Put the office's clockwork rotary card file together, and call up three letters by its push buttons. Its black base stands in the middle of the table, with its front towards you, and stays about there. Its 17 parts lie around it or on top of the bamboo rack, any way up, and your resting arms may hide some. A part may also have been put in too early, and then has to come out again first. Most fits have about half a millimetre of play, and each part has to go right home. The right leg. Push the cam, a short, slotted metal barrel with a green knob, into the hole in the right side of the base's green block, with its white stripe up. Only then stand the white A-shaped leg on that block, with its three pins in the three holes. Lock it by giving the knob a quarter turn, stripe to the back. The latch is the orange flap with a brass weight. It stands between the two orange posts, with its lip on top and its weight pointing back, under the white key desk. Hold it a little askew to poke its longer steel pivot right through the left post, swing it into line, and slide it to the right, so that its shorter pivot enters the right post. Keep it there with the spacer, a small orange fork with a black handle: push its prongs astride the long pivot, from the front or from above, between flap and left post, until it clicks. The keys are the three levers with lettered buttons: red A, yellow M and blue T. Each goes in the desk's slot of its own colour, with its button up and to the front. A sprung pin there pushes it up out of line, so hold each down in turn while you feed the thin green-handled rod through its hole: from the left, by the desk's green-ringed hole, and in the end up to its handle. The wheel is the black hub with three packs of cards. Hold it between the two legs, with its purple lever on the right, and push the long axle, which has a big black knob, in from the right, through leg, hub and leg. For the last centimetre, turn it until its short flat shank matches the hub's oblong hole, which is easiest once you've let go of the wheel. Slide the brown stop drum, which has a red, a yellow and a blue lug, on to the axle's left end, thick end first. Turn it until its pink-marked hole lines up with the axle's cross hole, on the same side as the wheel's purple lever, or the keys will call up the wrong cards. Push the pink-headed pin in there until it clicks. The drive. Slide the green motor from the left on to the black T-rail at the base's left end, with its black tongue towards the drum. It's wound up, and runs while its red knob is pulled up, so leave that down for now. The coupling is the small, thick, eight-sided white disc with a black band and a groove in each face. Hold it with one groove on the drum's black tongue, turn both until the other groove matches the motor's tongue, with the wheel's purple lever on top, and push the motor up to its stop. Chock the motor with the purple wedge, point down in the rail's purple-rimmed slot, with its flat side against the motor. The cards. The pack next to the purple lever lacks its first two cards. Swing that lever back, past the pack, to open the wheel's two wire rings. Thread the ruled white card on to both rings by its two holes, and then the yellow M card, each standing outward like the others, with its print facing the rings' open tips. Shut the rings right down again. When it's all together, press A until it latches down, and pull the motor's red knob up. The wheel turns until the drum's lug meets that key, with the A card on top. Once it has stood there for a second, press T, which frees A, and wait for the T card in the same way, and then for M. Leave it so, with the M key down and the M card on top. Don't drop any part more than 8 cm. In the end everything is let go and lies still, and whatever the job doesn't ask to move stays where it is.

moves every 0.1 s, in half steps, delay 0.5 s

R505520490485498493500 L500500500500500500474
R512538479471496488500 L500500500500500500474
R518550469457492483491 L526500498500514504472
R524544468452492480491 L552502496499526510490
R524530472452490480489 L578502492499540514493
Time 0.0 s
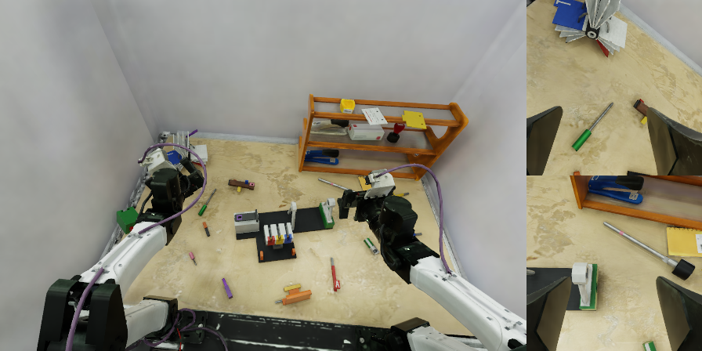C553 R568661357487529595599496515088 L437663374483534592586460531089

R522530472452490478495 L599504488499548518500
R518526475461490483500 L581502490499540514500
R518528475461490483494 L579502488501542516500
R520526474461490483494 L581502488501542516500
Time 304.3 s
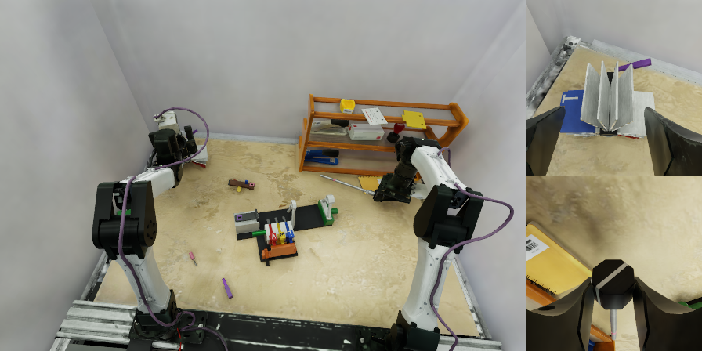C553 R606694378506600494453497412038 L421666417479525594597494523083

R498494502
R498494502
R498494502
R498496502
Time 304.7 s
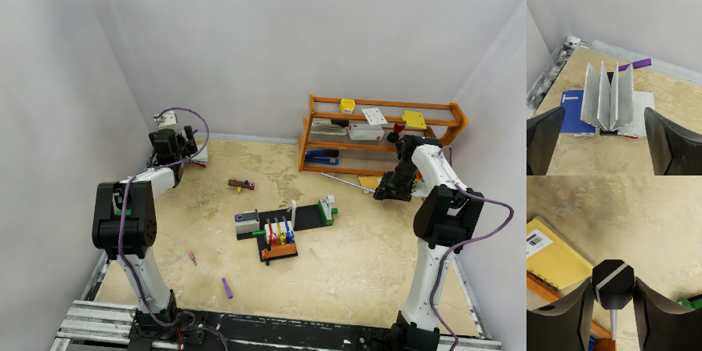C553 R606693378506600494453498412038 L421666417479525594597494523083

hold
hold
hold
hold
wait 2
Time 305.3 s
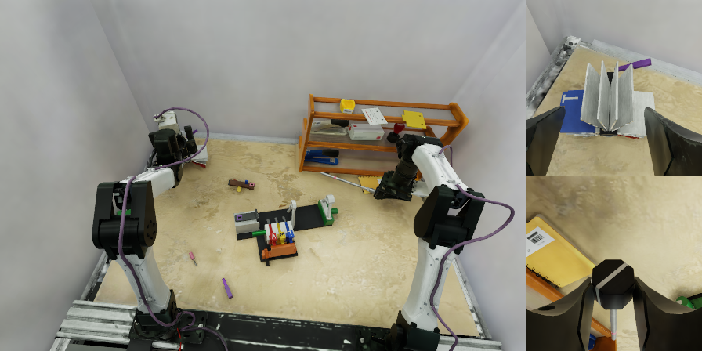C553 R606692379507600495453499412038 L421666417479525594597494523083

hold
R507486508512490499490
R513470513524480498490
R519450511536470497490
R525438506542462497490
R531438506544460497490
R535444507544460497490
R535460511544458495490
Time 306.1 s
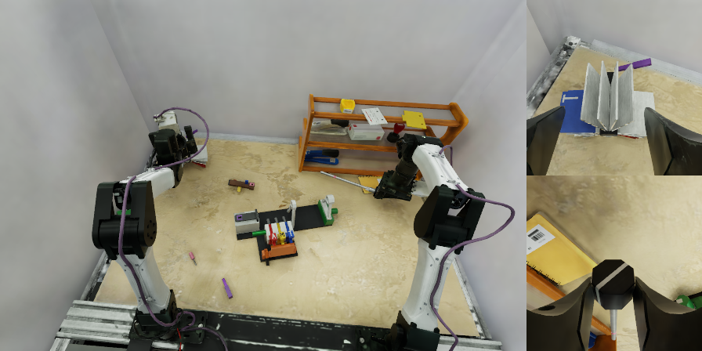C553 R605691379507600499455502411038 L421666417479525594597494523083

R531470514544458495490
R529480514546456494490
R529484518548456494490
R529492518550456492490
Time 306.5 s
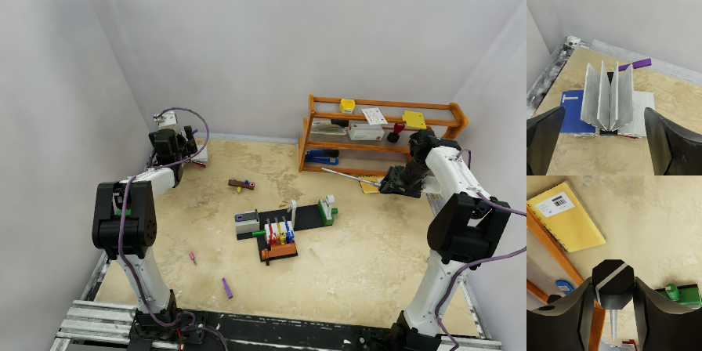C553 R607678378506598520469521407038 L421666417479525594597494523083

R530498522552456492490
R528504520554456492490
R528508520554456492490
R526512520552460492490
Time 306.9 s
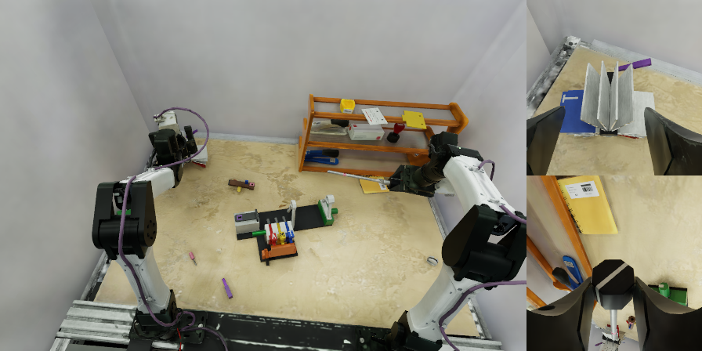C553 R611674377503593536483536408038 L421666417479525594597494523083

R524512522550464492490
R518506523542470493490
R512506523532478494490
R508506523522486494490
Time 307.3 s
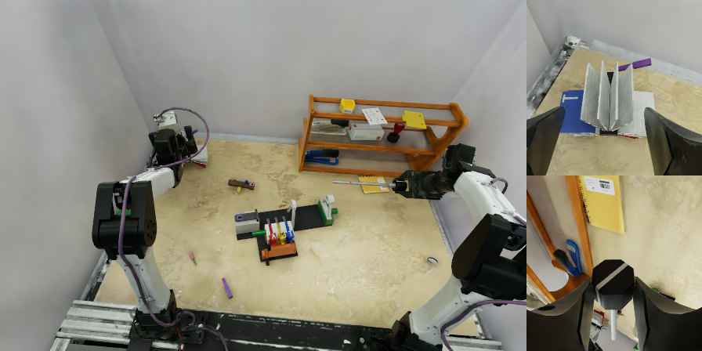C553 R615675375495584554500554416038 L421666417479525594597494523083

R506514520516490497490
R505524514510494499490
R503530510506496500490
R503534508504496502490
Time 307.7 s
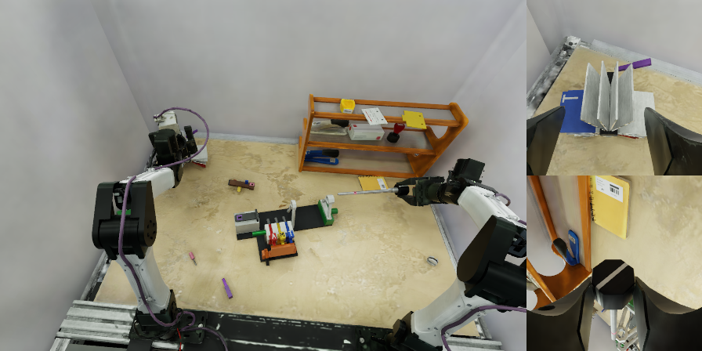C553 R617677376489575565510566425038 L421666417479525594597494523083

R500536506504494502490
R502534506
R500534506
R503532508
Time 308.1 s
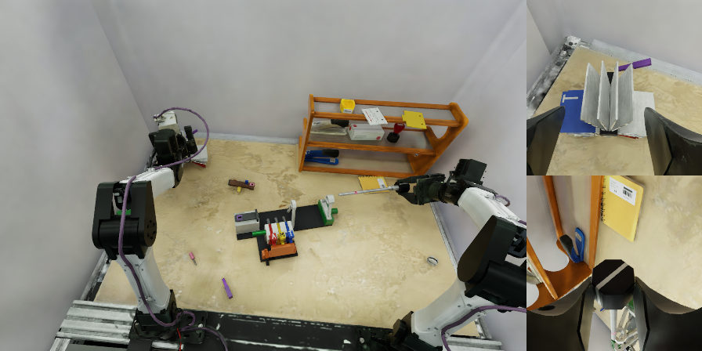C553 R617677377489572568512569429038 L421666417479525594597494523083

R503530508
R503530508
R503530508
R502530506
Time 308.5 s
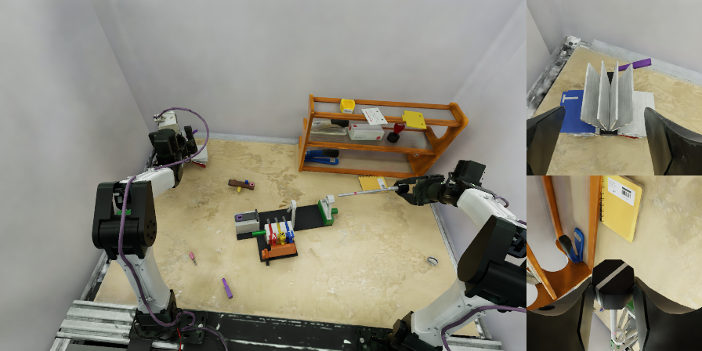C553 R617677377489572568512569429038 L421666417479525594597494523083

R502524504
R504510502
R506496504
R506492504
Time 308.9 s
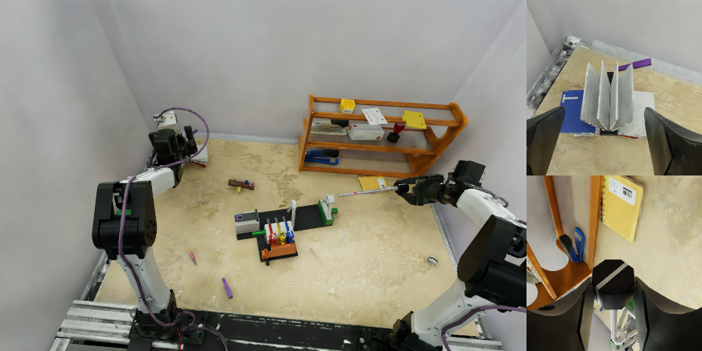C553 R617678377488572569513570430038 L421666417479525594597494523083

R504494500
R500496500
hold
R500496500
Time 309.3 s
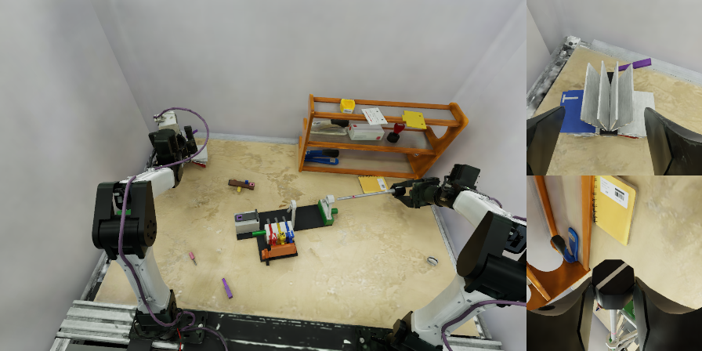C553 R617682378486572568514570430038 L421666417479525594597494523083

R500496500
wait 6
L501510510
L501518516498502500500
R500496500 L502524520
R500496502 L498518526
R500496502 L496502528
R500496502 L496486532506500500500
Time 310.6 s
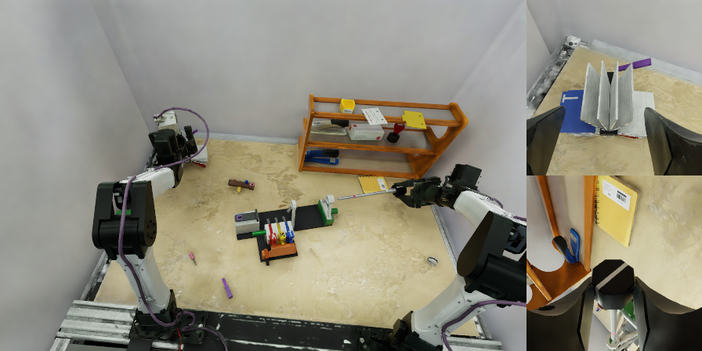C553 R617682378486571569514570430038 L421666417479525594597494523083

R500496502 L498478526508500499500
R500496502 L496480526508500499500
R500496502 L494486525506500500500
R502496502 L494488529
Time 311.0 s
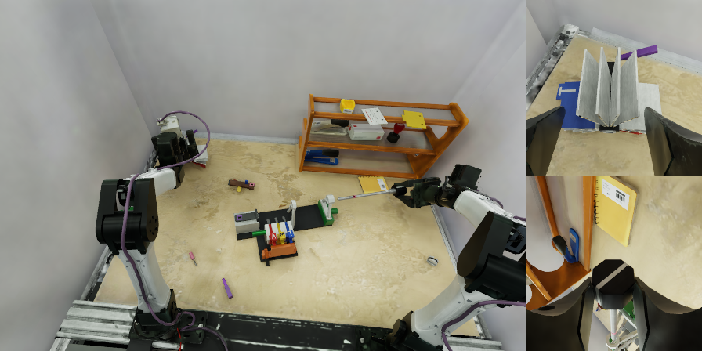C553 R617682378486571569514570430038 L421672418479530593597494523083

R502496502 L494486525
R502496502 L493484519
R500496502 L495484512
R502496502 L495484512
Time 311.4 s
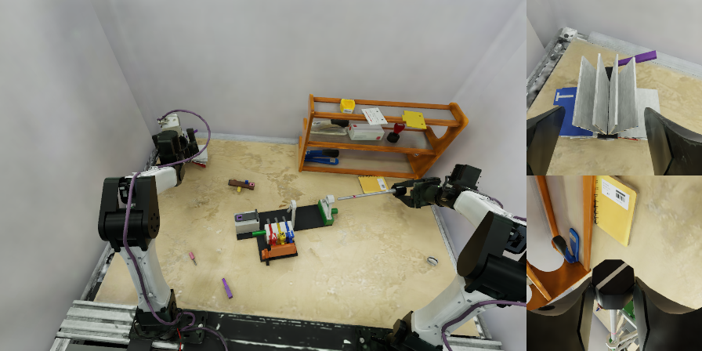C553 R617682378486571569514570430038 L421672420479529594597494523083

R502496502 L495484512
R502496502 L495484512
R500496502 L495486510
L496494506
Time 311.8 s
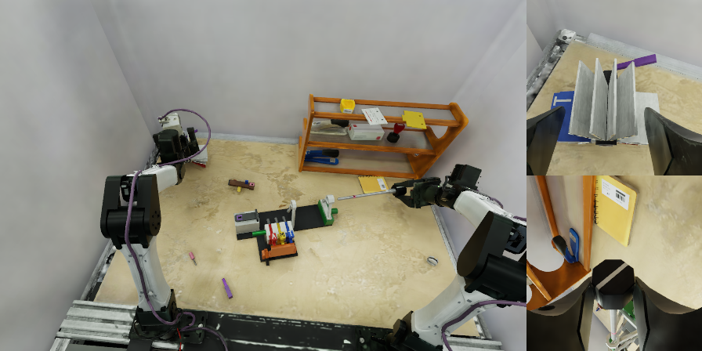C553 R617682378486571569514570430038 L421673422480529594597494523083

hold
hold
hold
hold
hold
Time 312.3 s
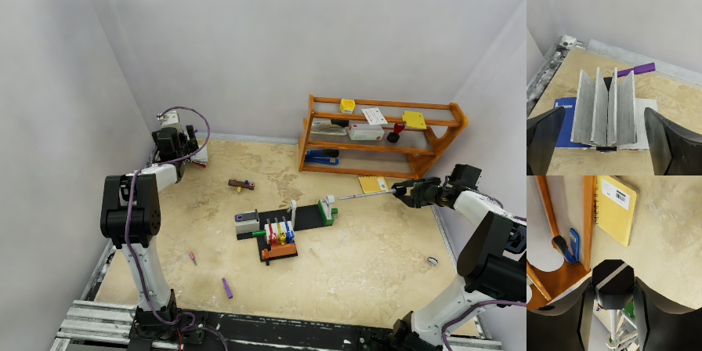C553 R617682378486571569514570430038 L420670423480526594597494523083

hold
L500498500502500500462
L500498500502500500462
L500498500502500500472
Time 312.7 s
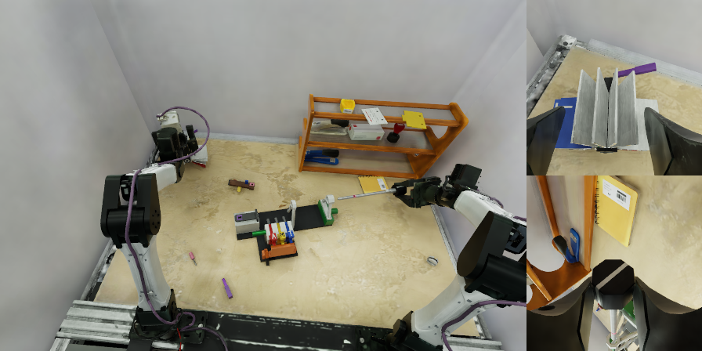C553 R617682378486571569514570430038 L420671424480527594597494523083

L500498500500500500488
L500498500500500500487
L500498500500500500487
L500486498
L502474496496500500490
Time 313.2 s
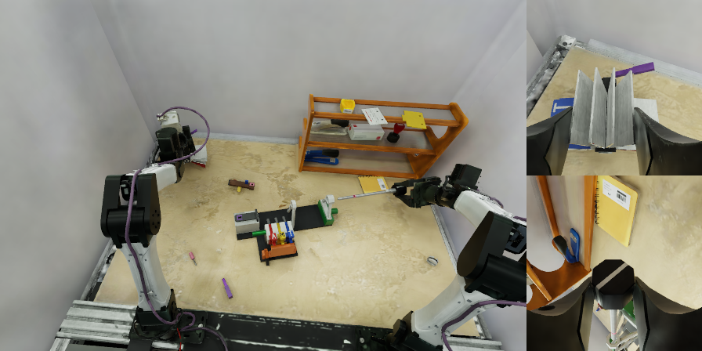C553 R617682378486571569514570430038 L420671424480527594597494522059

L502458496
L504442496
L504422496502500500490
L504402498508500501490
L504406496510500501490
L504408496512500501490
L504418496512500501490
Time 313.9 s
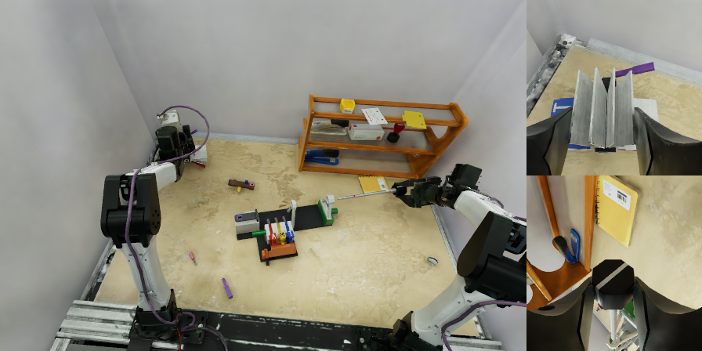C553 R617681378486571569514570430038 L420671424480529594597494523059

L504430496512500501490
L504434496512500501490
L502434496512500501490
L502436498512500501490
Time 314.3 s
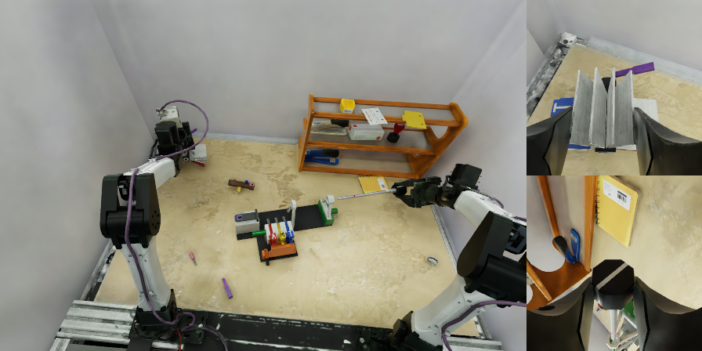C553 R617681378486571569514570430038 L420668424480532593597494523059

L500448500510500501490
L500472502506500502490
hold
L500518500
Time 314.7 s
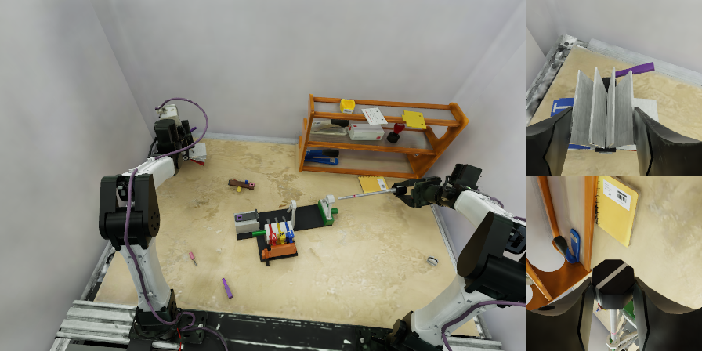C553 R617681378486571569514570430038 L420666424480532593597494523059

L500520500
L500520500
L500520500
L500520500
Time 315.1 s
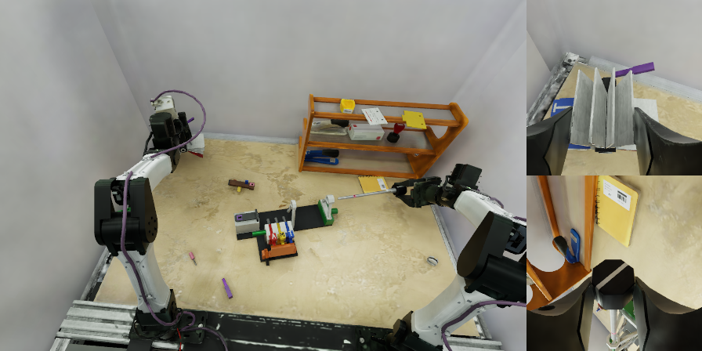C553 R617681378486571569514570430038 L420656424480525595597493522059

L500520500
L500518500
L500518500
L500518500
L527508488494510496490
L552498476489522491490
L564494471487528491490
L583470462489534489490
L593440457493536486490
L599418452497538486490
L614398443499544482490
L626390438496548480490
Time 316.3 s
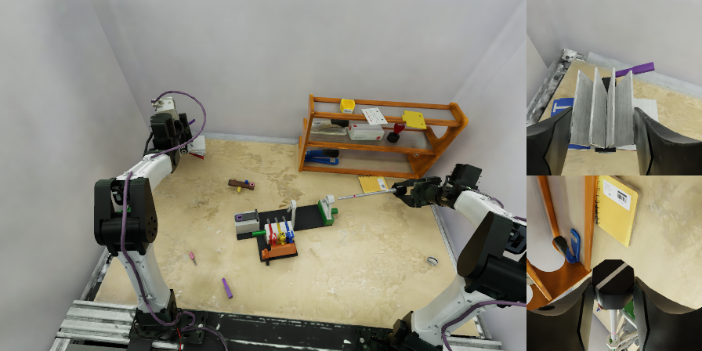C553 R617681378486571569514570430038 L422659423483529594598493520059

L601406452499538482490
L606396450498542480490
L610394443498544480490
L614400439496546478490
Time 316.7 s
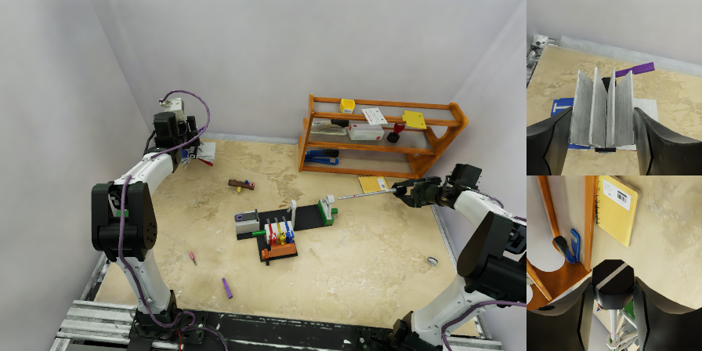C553 R617681378486571569514570430038 L434656417501536593599489503059

L616398437496546480490
L610402437498544480490
L604412438496542480490
L601420436496540480490
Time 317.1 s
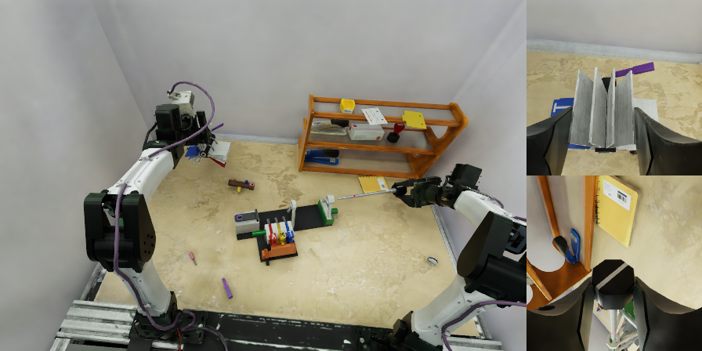C553 R617681378486571569514570430038 L447648413518538591598483487059

L597426436494538480490
L599430436494540480490
L601434434494542480490
L596444439495540482490
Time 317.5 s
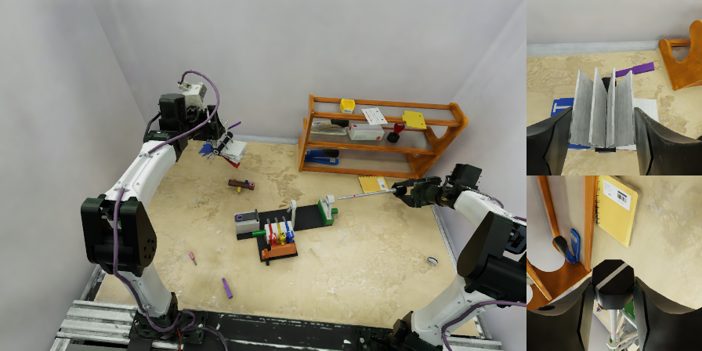C553 R617681378486571569514570430038 L461639408538539584592476469059

L598458438493540483490
L600470438491542483490
L594478443489540483490
L594488445487540483490
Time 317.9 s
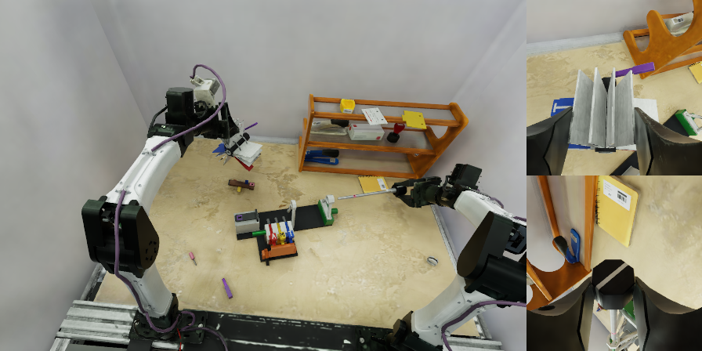C553 R617681378486571569514570430038 L474633402554538575584469455059

L596500446485542483490
L590506449485540485490
L594508447485540485490
L594506447485542483490
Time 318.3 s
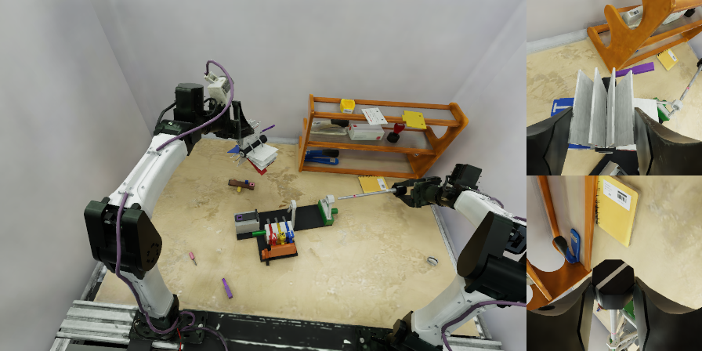C553 R617681378486571569514570430038 L488628395570535563571464440059

L590500447487540483490
L592500449489542483490
L594500447489542483490
L590498449489540483490
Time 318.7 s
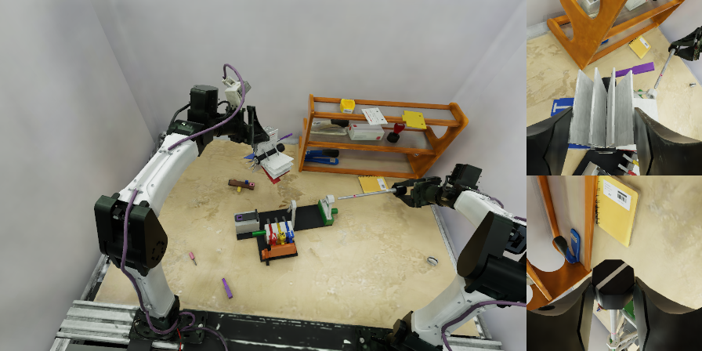C553 R617681378486571569514570430038 L501631389581534548559457432059

L592500447487542483490
L592502445487542483490
L586500447487542483490
L577510454491536485490
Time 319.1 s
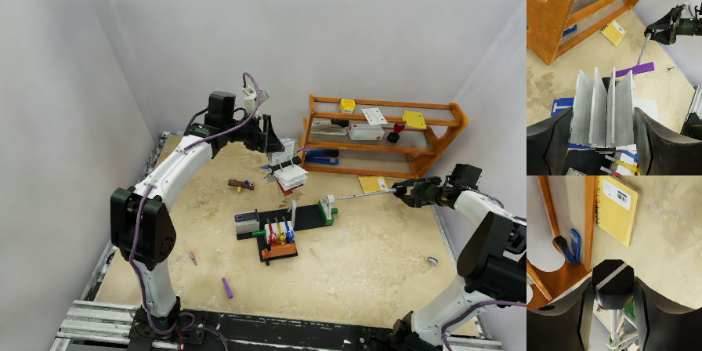C553 R617681378486571569514570430038 L511635384588533534547450427059

L565516461493530486490
L544524473495522490490
L527530480495516492490
L513538483496512494490
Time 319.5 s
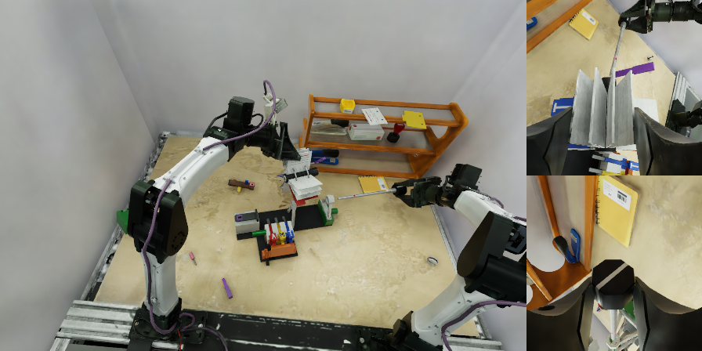C553 R617681378486571569514570430038 L524639379594530517531444423059

L507546483494508496490
L507538483492508497490
L507530485494508496490
L507524485494508496490
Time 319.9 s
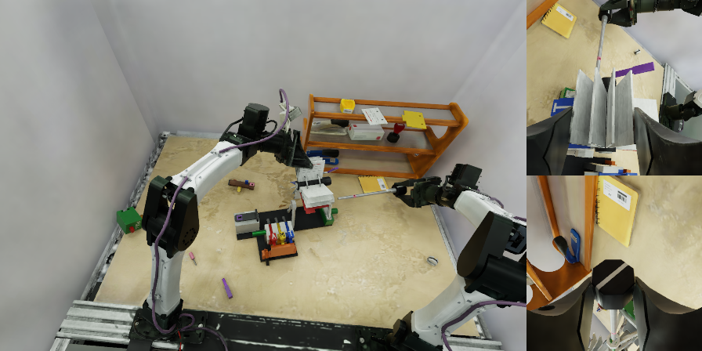C553 R617681378486571569514570430038 L534643376597526506520443421059

L505524484492508497490
L505526484492508499490
L505522484492508499490
L503522482490508499490
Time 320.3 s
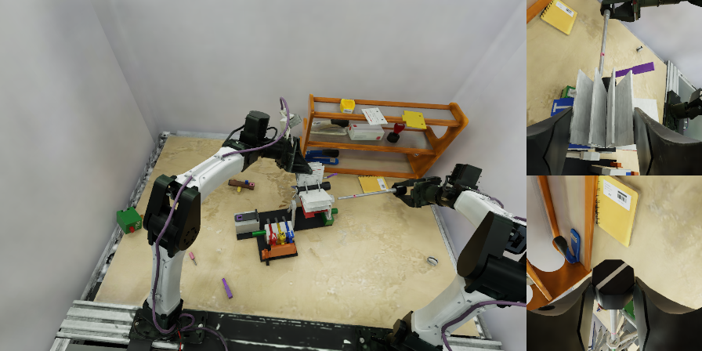C553 R617681378486571569514570430038 L534649375597525505519442421059

L502524480488508499490
L502524480488508501490
L502518480488508501490
L503514482488508499490
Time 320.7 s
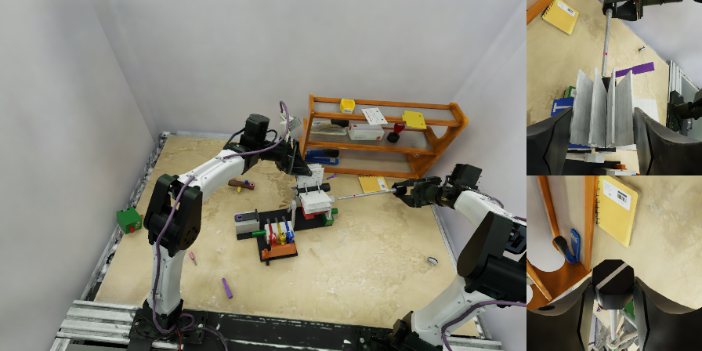C553 R617681378486571569514570430038 L534651376597525505519443420059

L502512480488508499490
L502510480488508499490
L502512480488508499490
L503510482490508499490
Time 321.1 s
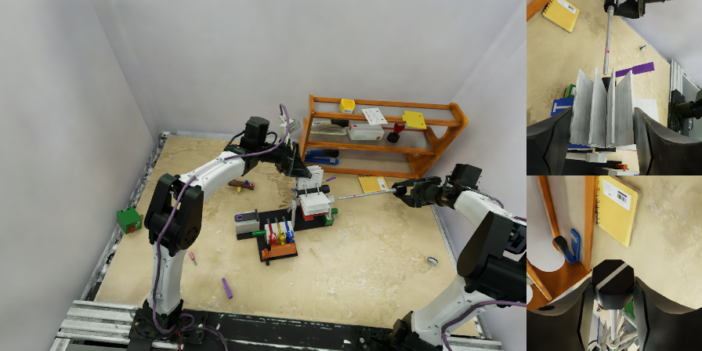C553 R617681378486571569514570430038 L534654376597525505519443420059

L503510484490506501490
L503508488492504501490
L501504490
L501502492
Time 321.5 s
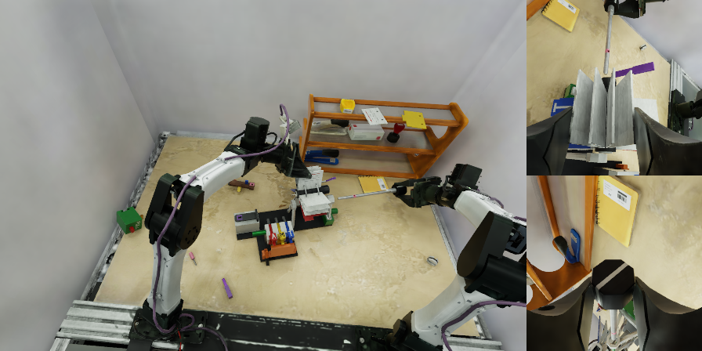C553 R617681378486571569514570430038 L534654375597525505519442420059

L502500494
hold
hold
hold
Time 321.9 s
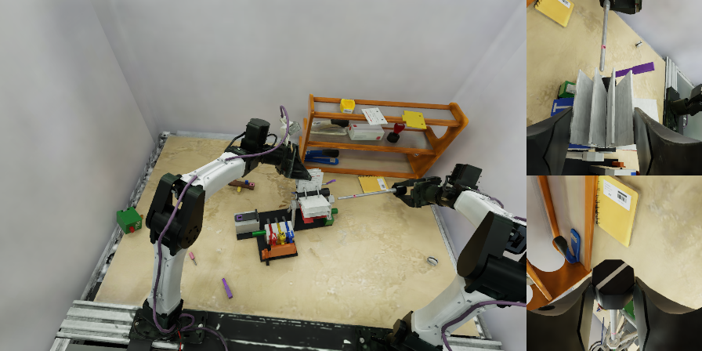C553 R617681378486571569514570430038 L534655374597524502517439422059

hold
hold
L498496502
L498496502
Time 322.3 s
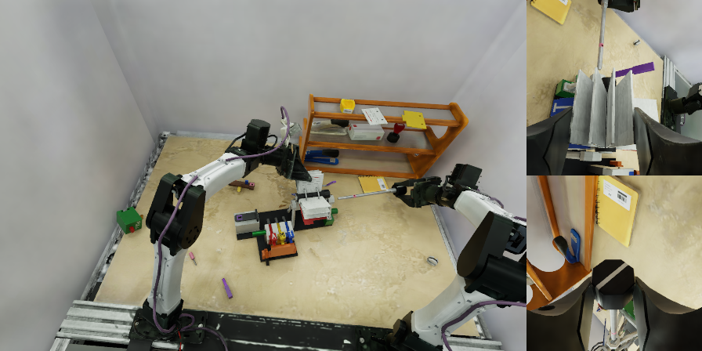C553 R617681378486571569514570430038 L534655373597525501516439423059

L498496502
L498496502
L500494502
L500500504
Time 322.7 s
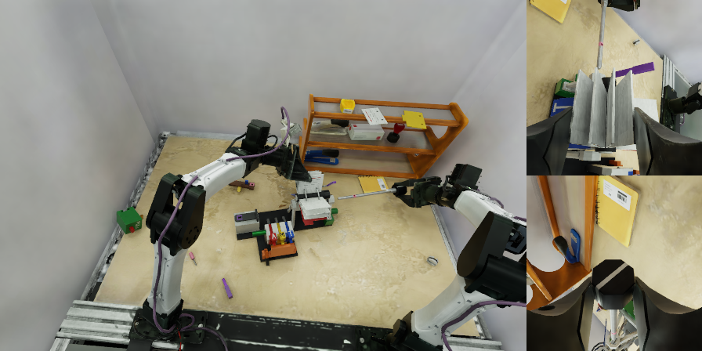C553 R617681378486571569514570430038 L534656373597525500516438423059

L500502504
L500506502
L500510502
L502514502
L502518502
L506514504
L510512501
L510510503
L510510503
L508510505
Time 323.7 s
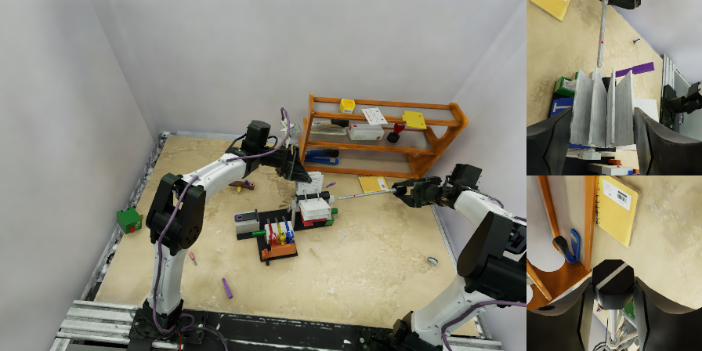C553 R617681378486571569514570430038 L534656373597525500517437424059

L506510506
L505510508
L504512506
L502512506
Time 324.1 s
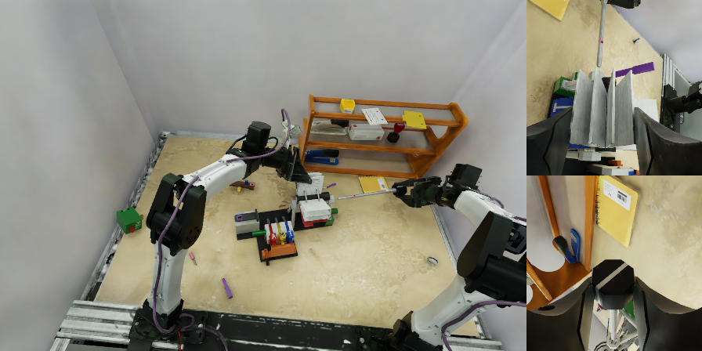C553 R617681378486571569514570430038 L535657372597525500516438423059

L502512504
L500506504
hold
hold
